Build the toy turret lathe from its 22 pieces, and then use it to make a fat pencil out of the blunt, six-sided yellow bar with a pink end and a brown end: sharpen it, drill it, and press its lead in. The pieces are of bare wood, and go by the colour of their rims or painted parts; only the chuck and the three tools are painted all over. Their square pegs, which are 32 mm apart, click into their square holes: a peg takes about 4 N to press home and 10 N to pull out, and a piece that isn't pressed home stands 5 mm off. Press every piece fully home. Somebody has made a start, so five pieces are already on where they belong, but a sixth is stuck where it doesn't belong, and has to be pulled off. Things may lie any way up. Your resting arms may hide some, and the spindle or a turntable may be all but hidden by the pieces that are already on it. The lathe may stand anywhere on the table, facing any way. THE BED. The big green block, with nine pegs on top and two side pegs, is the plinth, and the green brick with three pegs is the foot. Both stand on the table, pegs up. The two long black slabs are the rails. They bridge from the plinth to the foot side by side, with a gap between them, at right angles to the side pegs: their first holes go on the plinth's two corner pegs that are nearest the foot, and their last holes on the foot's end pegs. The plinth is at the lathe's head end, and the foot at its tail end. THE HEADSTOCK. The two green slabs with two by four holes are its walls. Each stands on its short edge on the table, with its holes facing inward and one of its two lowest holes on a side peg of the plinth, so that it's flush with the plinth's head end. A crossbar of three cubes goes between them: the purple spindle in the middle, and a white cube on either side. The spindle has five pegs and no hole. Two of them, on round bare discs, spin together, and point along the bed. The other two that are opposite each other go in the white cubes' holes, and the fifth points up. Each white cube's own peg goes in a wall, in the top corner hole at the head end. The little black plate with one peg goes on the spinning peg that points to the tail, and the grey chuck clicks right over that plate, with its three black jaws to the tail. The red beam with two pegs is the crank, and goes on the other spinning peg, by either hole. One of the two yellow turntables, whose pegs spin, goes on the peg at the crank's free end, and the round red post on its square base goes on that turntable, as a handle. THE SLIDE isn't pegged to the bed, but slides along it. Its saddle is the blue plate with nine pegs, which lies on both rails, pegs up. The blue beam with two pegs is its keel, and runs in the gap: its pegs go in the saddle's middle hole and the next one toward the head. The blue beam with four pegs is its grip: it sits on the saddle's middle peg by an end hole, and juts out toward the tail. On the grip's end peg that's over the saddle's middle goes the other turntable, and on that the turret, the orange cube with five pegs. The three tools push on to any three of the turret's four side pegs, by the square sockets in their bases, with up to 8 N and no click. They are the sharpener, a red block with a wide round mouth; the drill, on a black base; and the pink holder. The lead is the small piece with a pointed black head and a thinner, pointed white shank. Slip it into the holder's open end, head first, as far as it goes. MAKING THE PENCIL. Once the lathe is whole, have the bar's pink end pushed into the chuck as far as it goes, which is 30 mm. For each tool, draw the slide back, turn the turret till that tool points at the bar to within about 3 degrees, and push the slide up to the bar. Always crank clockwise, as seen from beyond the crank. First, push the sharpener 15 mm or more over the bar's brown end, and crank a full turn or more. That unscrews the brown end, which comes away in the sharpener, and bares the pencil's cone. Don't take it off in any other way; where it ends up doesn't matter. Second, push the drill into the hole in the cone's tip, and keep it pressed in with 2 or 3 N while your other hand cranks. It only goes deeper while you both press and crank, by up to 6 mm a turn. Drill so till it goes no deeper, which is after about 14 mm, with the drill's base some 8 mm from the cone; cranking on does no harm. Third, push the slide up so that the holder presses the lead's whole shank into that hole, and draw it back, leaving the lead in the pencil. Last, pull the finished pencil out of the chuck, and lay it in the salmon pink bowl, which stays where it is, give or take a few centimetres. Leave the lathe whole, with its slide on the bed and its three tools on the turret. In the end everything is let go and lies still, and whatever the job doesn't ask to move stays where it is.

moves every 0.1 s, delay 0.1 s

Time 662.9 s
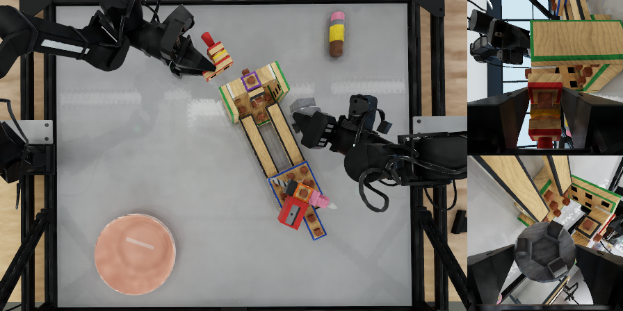C589 R528653274435560547431428496065 L486650297590507458493600503031

R489498497505494496490 L510499505499503498490
R488499497506494495490 L511499505499503499490
R486498496507493495490 L512499506499503499490
R487499496506494495490 L510499505499503499490
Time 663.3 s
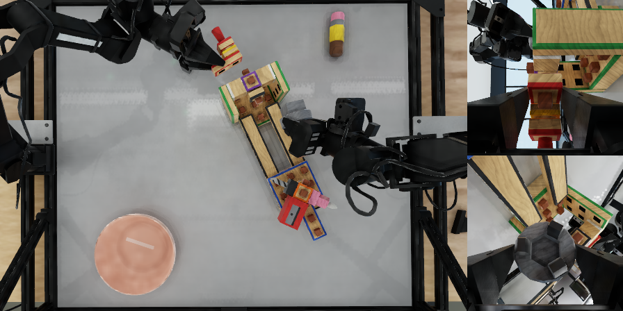C589 R523653272435560546427433484065 L490650299589505454495600502031

R488499498505495496490 L509500504499503498490
R489498498505496497490 L509500503500503499490
R491499499505497497490 L508500503500502499490
R491499499504497497490 L507500503
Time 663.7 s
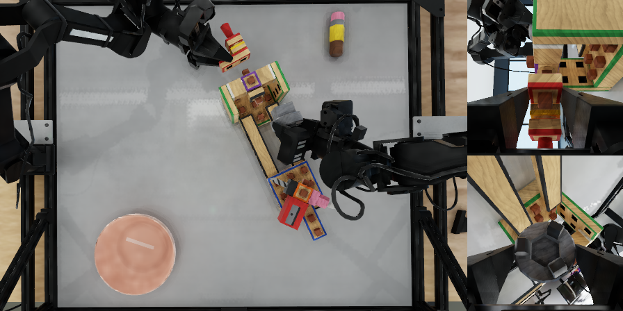C589 R519652271435560547425438475065 L494650301587503451497600501031

R492499499503497497490 L506500502500502499490
R492498499503498498490 L505499501
R493499499503498498490 L505500501500502499490
R495500499502498499490 L504500501
